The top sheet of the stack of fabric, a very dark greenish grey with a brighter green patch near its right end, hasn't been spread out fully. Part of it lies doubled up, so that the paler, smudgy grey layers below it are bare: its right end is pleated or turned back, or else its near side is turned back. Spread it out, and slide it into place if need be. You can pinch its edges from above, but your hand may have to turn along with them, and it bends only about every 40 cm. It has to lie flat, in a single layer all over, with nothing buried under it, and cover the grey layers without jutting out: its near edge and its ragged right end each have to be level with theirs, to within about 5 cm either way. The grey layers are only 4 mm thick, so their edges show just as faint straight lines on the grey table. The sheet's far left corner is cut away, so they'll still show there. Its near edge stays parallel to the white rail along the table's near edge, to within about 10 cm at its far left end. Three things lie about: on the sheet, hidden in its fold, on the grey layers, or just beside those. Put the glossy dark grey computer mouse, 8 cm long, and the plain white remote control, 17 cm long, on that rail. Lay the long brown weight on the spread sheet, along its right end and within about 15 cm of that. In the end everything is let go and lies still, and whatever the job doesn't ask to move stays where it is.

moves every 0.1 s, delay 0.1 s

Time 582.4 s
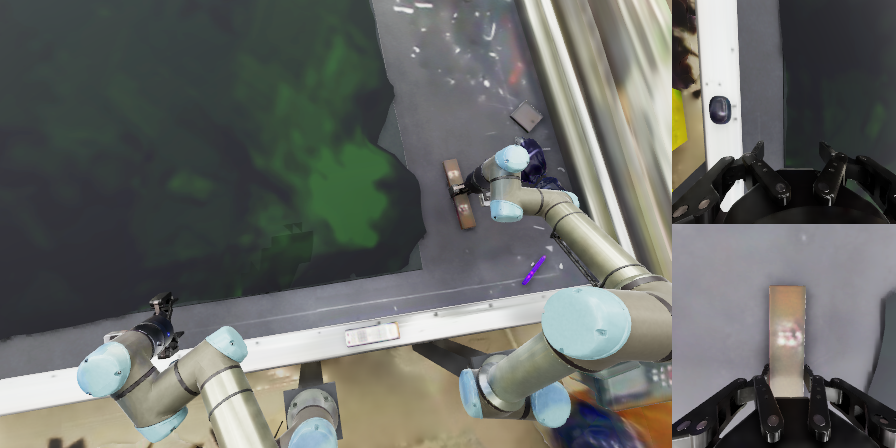C578 R632766331500600500402500482053 L412728233497597523487477596087

R500482500
R494464499
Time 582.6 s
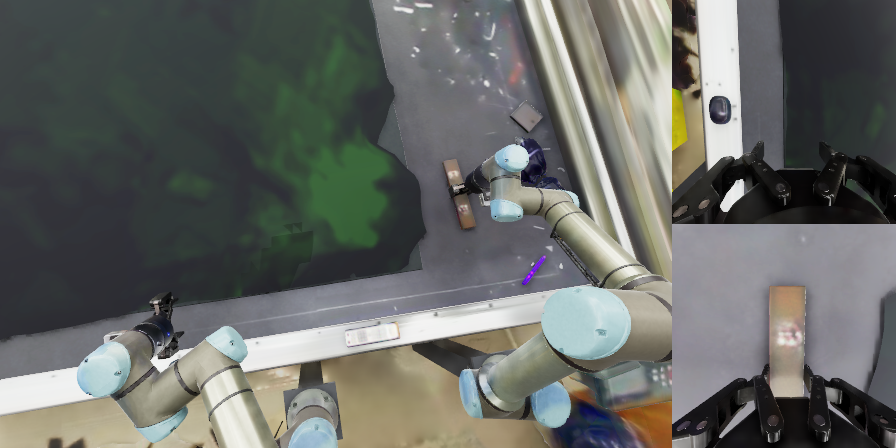C578 R632766331500600499402500482053 L412728233497597523487477596087

R489451501
R464454497501501500490
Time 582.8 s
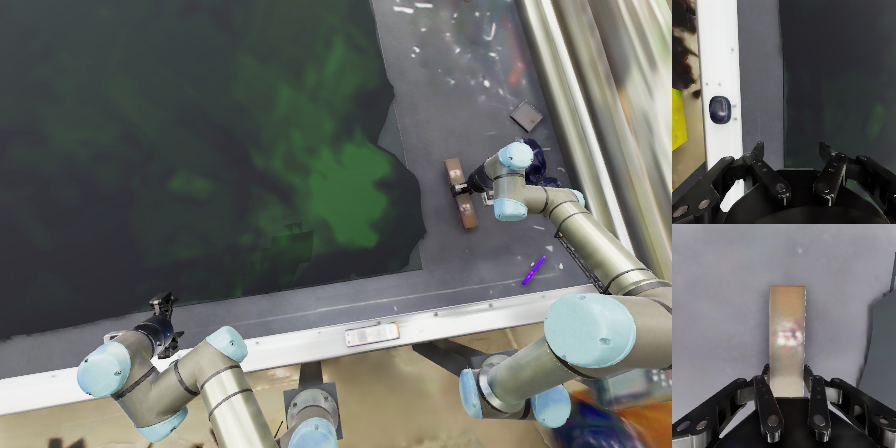C578 R631760330500600499402500482053 L412728233497597523487477596087

R444466495
R425484491500502500490
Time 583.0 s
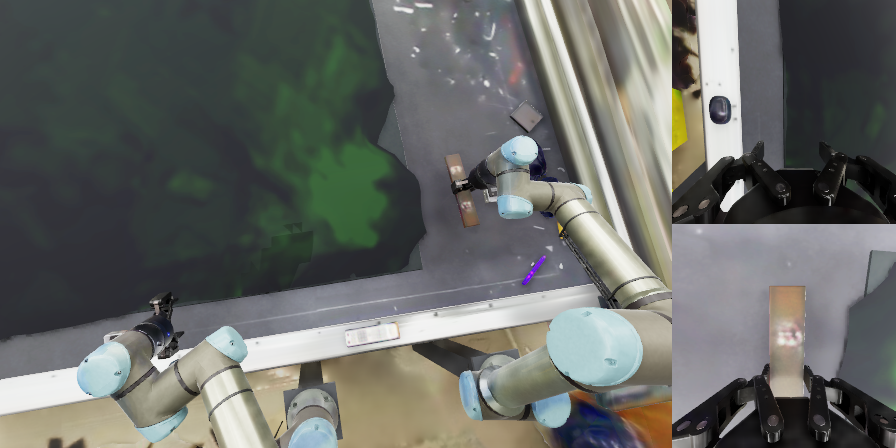C578 R625752330500600499402500482053 L412728233497597523487477596087

R424493491
R422500490501502500490
